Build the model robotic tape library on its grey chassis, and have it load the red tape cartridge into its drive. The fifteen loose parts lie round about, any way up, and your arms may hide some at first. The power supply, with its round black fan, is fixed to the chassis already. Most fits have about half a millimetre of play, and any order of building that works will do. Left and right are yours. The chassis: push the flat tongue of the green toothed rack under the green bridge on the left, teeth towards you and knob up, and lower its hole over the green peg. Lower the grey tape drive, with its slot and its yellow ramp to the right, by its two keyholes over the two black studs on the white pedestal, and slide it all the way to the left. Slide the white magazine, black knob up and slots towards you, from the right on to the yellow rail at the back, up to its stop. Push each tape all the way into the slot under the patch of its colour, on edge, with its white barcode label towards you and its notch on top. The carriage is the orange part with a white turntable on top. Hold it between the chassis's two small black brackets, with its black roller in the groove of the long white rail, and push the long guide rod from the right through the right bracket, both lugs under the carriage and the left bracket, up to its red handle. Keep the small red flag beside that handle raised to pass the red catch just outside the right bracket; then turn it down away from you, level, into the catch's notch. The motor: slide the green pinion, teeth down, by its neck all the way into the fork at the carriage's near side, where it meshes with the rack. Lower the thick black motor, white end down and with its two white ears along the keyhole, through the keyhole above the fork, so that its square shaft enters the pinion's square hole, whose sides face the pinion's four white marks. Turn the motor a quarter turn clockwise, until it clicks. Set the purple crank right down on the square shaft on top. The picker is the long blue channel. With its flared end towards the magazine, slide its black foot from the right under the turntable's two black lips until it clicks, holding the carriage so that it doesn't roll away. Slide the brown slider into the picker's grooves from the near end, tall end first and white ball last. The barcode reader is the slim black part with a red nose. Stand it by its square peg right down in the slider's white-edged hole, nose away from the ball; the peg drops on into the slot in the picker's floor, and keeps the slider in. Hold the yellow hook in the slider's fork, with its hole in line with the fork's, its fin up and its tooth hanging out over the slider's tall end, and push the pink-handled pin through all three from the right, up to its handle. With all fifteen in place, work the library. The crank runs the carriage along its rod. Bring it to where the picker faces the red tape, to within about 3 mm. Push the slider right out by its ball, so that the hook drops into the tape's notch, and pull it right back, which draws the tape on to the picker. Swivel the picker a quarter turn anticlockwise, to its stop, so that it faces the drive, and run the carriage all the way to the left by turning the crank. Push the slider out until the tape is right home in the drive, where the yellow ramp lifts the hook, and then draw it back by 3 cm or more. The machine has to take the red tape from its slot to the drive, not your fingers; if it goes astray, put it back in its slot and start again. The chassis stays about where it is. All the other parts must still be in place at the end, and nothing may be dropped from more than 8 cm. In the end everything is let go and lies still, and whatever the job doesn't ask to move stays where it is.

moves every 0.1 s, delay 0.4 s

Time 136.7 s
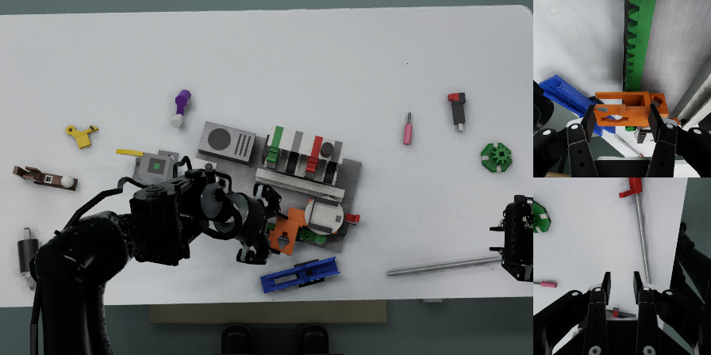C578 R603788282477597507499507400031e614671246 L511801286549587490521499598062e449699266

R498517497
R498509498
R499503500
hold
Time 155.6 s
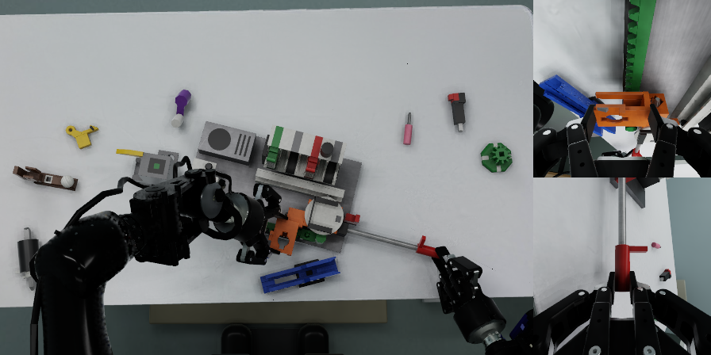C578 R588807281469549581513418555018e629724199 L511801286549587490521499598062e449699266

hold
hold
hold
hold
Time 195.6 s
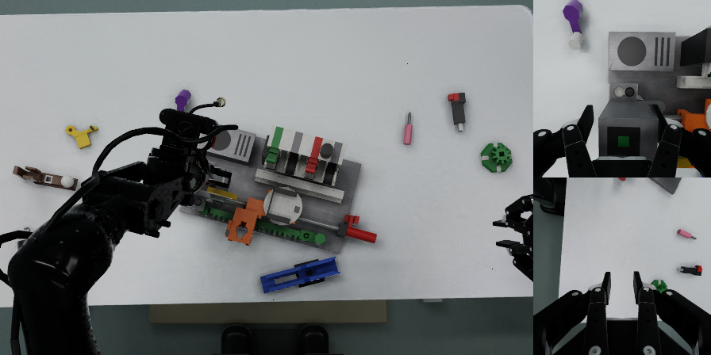C578 R604772285474595520483476595031e629674222 L474788315506597525597500477068e448679263

L499472494
L498472494
L499483497
L499494500
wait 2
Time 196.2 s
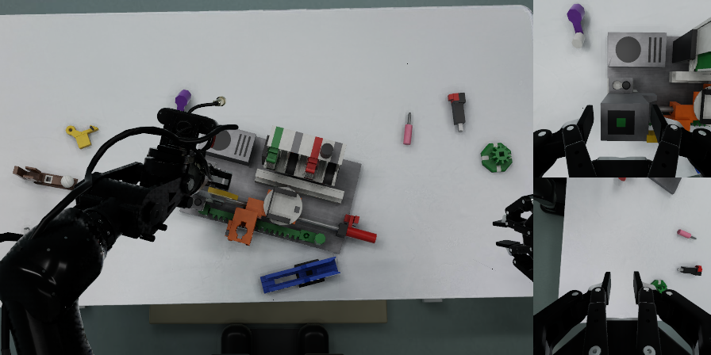C578 R604772285474595520483476595031e629674222 L474778312506597525597499477068e447673261

R501503503501505503526 L489497495
R503506507502509506526 L478494491
R508513510503515509516 L459489487
R509517513504520511500 L447485484
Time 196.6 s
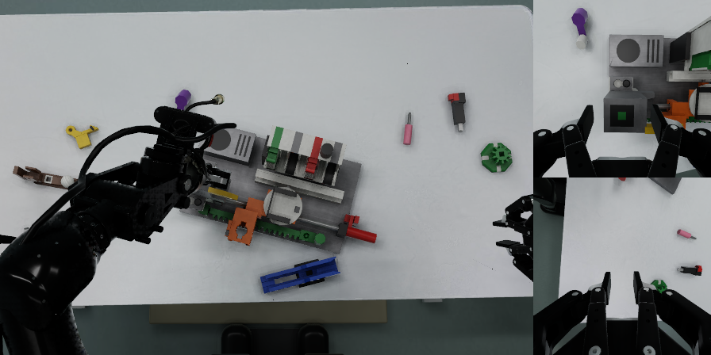C578 R604772285474595520483476595031e629674222 L474777312507597525597499477068e445670259

R511520513504523513500 L442483483
R512521513504523514500 L443483482
R513522513503523514500 L449484484
R512522513503523513500 L455486486
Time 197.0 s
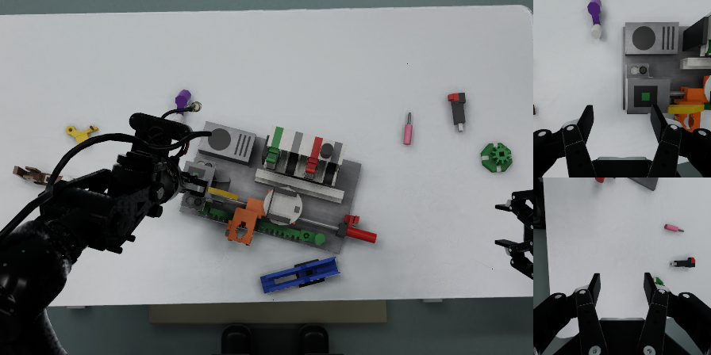C578 R605776290467589532507469595057e630676223 L459773307506597525597500476068e436666254

R511523513503523513500 L464488488e470501473
R510523512503523514500 L469490490e474503475
R510524512503523513500 L479493493
R510524512503523513500 L483495495
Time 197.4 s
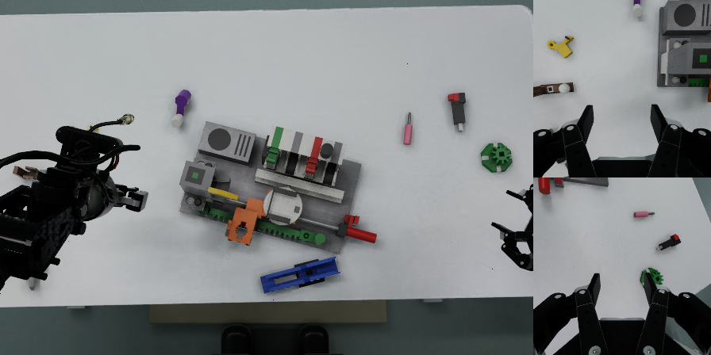C578 R609783298463578551546467583057e629681228 L437767301506597524597500476068e421663243

R509523512504522514500 L491497498
R509524512504522514500 L497499500
R508524511503521514500
R507522511503521513500
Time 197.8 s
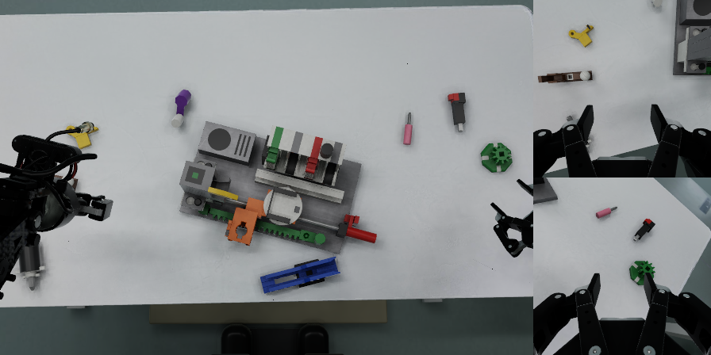C578 R613790305470565569578475558057e628690234 L428764297507597524597499476068e413663236

R506519510503518511500
R504517509502515510500
R503516509502512508500
R501514511501508506500
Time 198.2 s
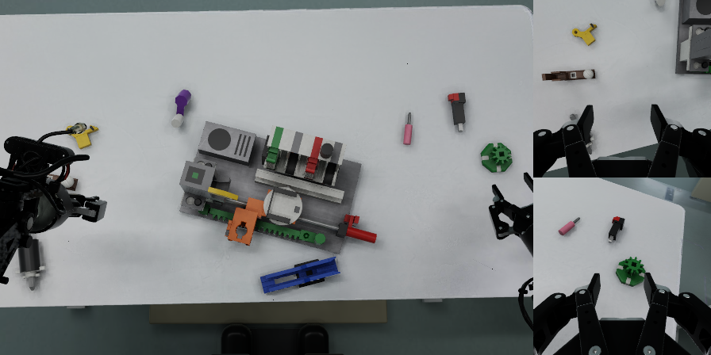C578 R617798312483555582596489527057e626701239 L427764297507597525597499477068e412663235

R499513511500504503500
R499510511e496514499
R498506505e499509497
R500503499
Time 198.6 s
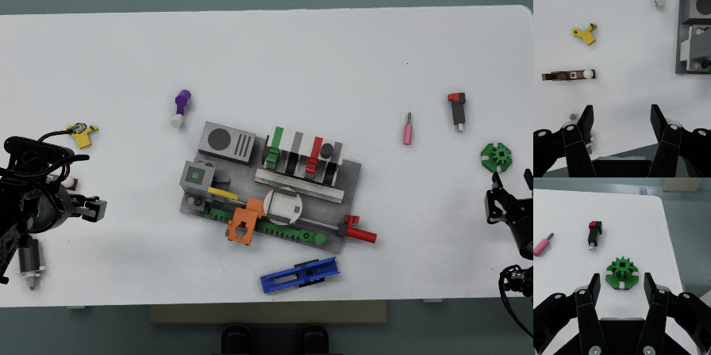C578 R618803317492550586600501509057e624710240 L427764297507597525597499477068e412663235

R501502498
hold
R500502499
hold
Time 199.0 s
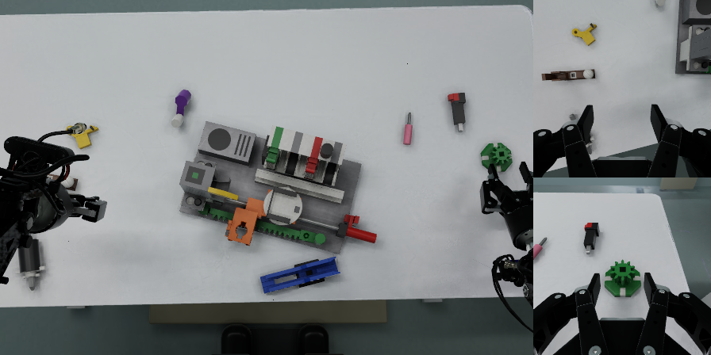C578 R618805320493550587600501508057e622714240 L427764297507597525597499477068e412663235

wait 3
R499504507
R499507512
R498507513
R498507510
R498505508
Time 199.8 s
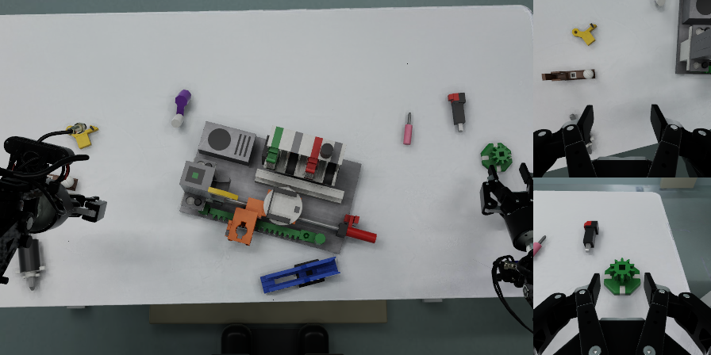C578 R618806321493550586600501508057e622715241 L427764297507597525597499477068e412663235

R499503504
R499503504
R500504505
R499504506
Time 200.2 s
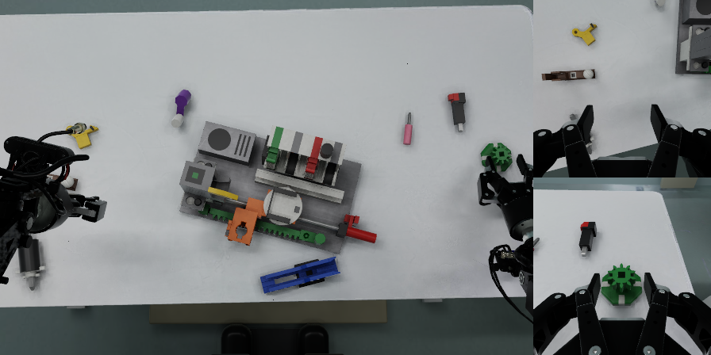C578 R618809326493550586600501508057e619718242 L427764297507597525597499477068e412663235

R499504506
R499503504
R499501502500500500460
R499500500500500500460
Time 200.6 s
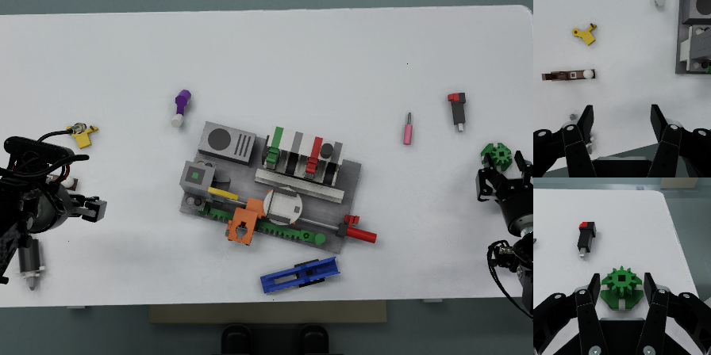C578 R618810328493550586600501508057e618720243 L427764297507597525597499477068e412663235

R500500500500500500460
R500500500500500500464
R500500500500500500464
R500500500500500500464
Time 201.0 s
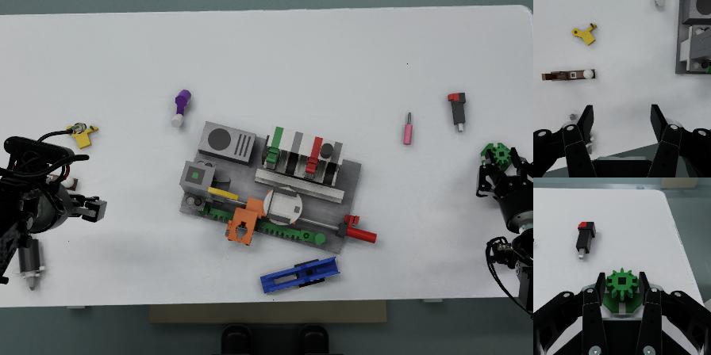C578 R618811329493550586600501508037e617722243 L427764297507597525597499477068e412663235

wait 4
R500489500
R500479500
R502467503
R502463503
R502475503
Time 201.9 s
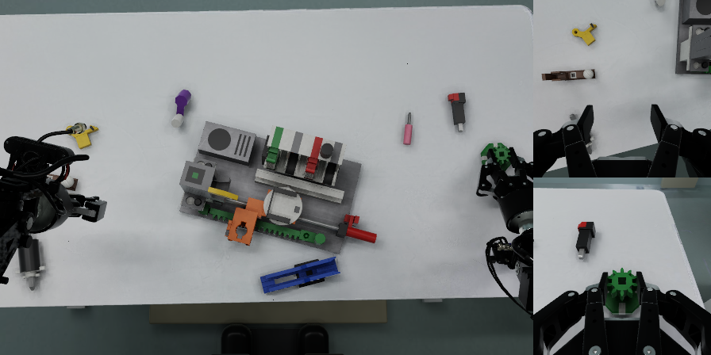C578 R617810328493551586600501508037e618719243 L427764297507597525597499477068e412663235

R503490502
hold
hold
hold
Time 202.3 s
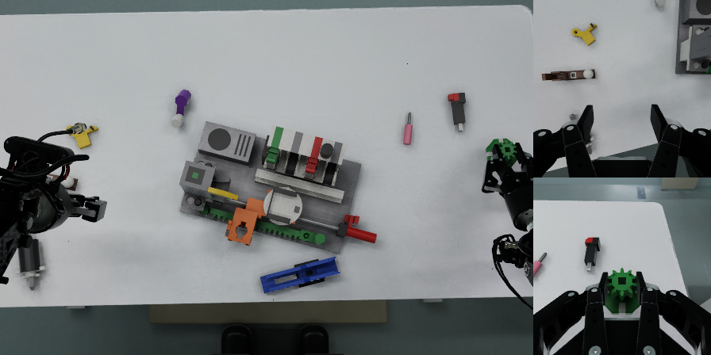C578 R617798329493550586600501508037e622711243 L427764297507597525597499477068e412663235

R495497498499495498490 L510497499499500496500
R489496496499490495490 L520495499499500492500
R483492495499483492490 L534492498498500486500
R477490494498478489490 L544490496496500481500
R476488494499476487490 L548489496496500479500
R473487493500475486490 L550489495496499479500
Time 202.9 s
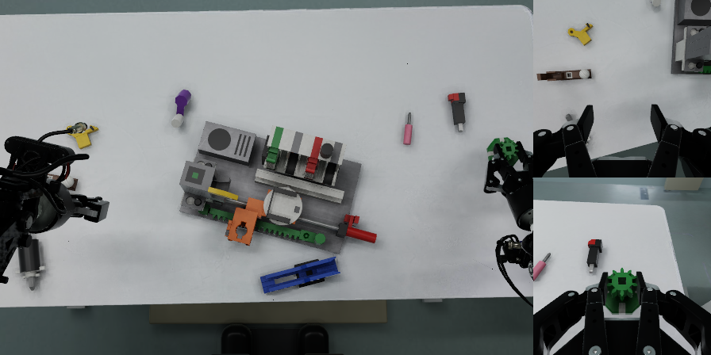C578 R615798327488552585599497515037e622707243 L431763297512596524597494477068e412663235

R473488493501476485490 L551489494496499479500
R473487494502477484490 L551489494496500479500
R473487494503477484490 L551490494495501479500
R473487494505477484490 L551491493495501479500
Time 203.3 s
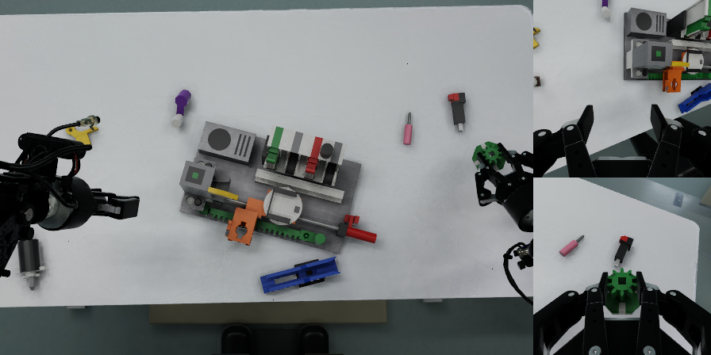C578 R605795323470559575585481549037e622701244 L450758296540589519591464479068e411665235

R473487495506477483490 L550491494495500479500
R472488494507477483490e498486501 L549491493495501480500
R471487494509477484490e498487500 L545493493496501482500e499521513
R473488494509479484490 L540494494496500484500e497523511
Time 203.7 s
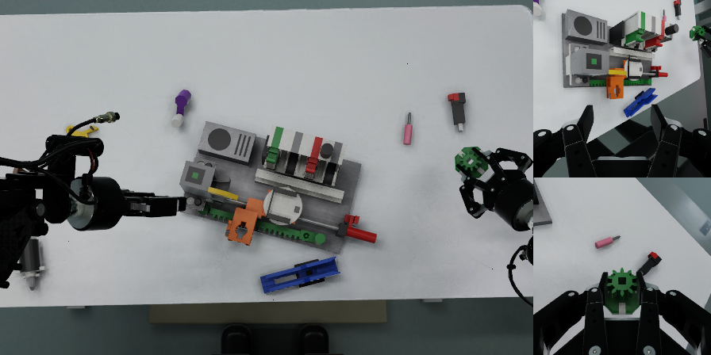C578 R595791320461565565556461573037e621694246 L472753294567573515574436482068e412668239

R473489494510479484490 L533502495496500489500
R470487494512478484490 L530509496497501494500
R472489492512478484490 L524510497498501497500
R471488492513478485490 L519510499e504513509
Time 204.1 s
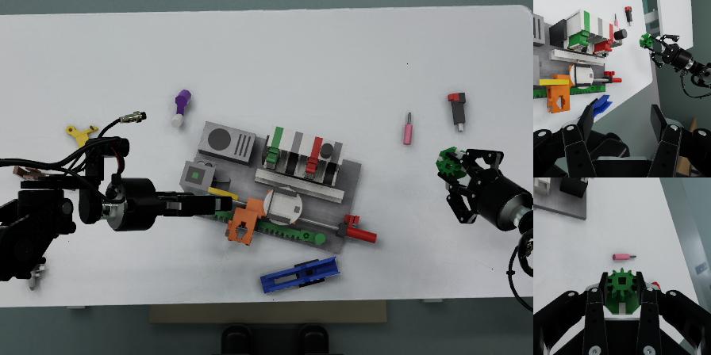C578 R585787317458570558516443581037e619688247 L490748292584553512554417485068e413674244

R472489493514479486490 L510506499e499511504
R471489492515479486490 L503504498
R471490492516478487490 L500502499
R471490491516478488490e493496505
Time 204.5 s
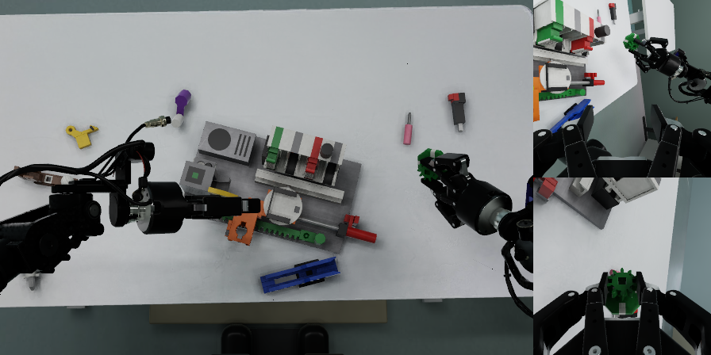C578 R575783315457570556476431568037e616683249 L500751292587548510549414487068e415679248

R473491491516479488490e493497505
R473490491517479488490
R473491491517478489490
R472491491517478490490 Le496505498
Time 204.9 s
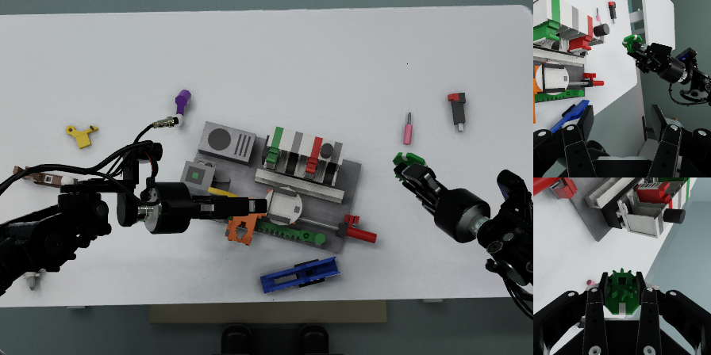C578 R563778313453567558443427538037e613680252 L500752292587548510549414487068e414681249

R473491492518478491490 Le495505498
R472491490518478491490
R473492490518478491490e491501506
R473492490518477492490e493502505
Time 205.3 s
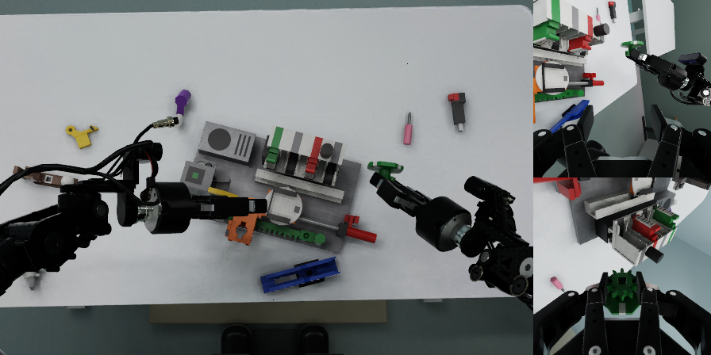C578 R552773310446560559425434499037e608679255 L501752292587548509549414487068e414682249

R476492492518478493490
R477494492517478492490
R475492493518477493490
R475491493518476493490e494501503
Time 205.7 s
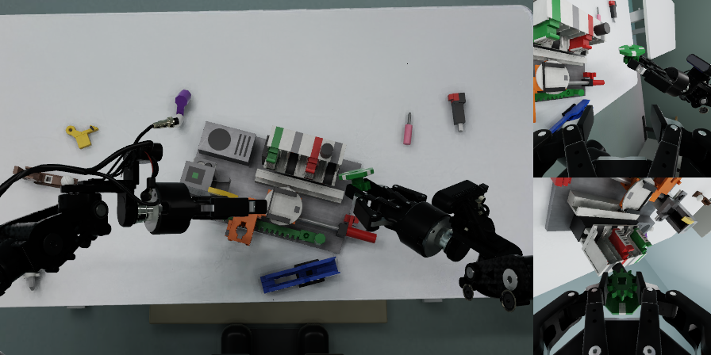C578 R540768306434552554425451456037e603678258 L501752292587548510549414487068e414683249

R475492492518476493490e499501501
R478491496518478495490
R478493494516477495490
R477492493516476494490
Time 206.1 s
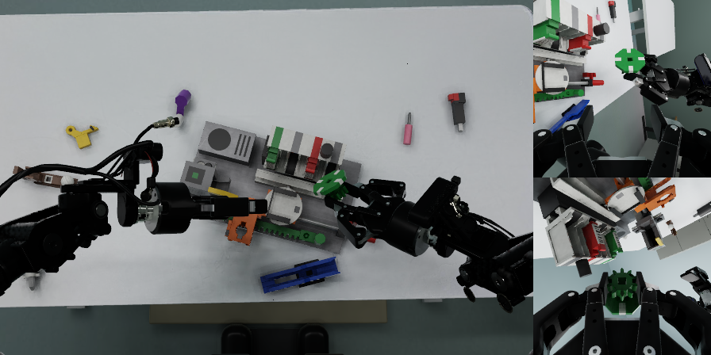C578 R528765301423548541443474422037e597678261 L501752292587548510549414487068e413683249

R479493494514479495490e497500501
R481494495512481496490e504503500
R488494499509487498490 Le497504498
R490496498507489497490 Le496504498
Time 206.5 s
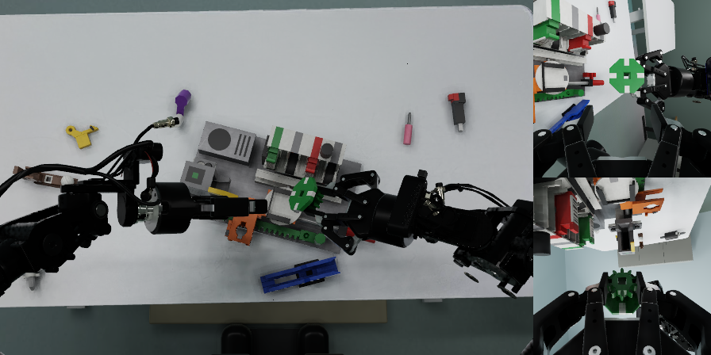C578 R519762297415546526471499404037e594678262 L501752292587548510549414487068e413683249

R491497497506491498490
R492496499505493499490e509506499
R496498500502497499490e512507498
R501498503
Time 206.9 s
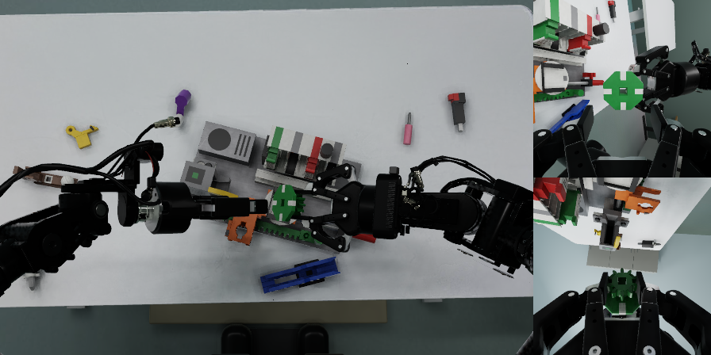C578 R513760294414549512494514401037e593678263 L501752292587548510549414487068e413683249

hold
hold
hold
L508504501
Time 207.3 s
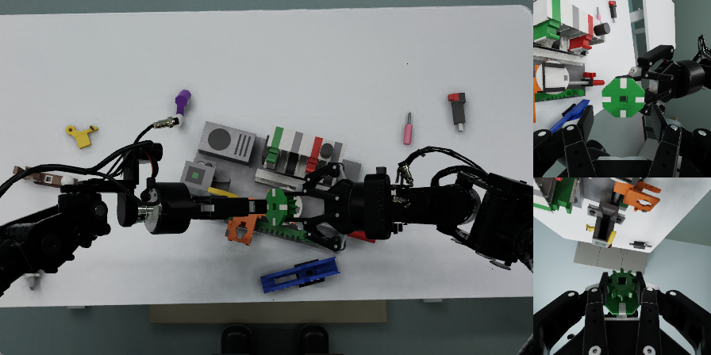C578 R511759294414549509500518402037e593679263 L501752292587548510549414487068e413684248

L514507501
L516508500
L513507500
L511505500
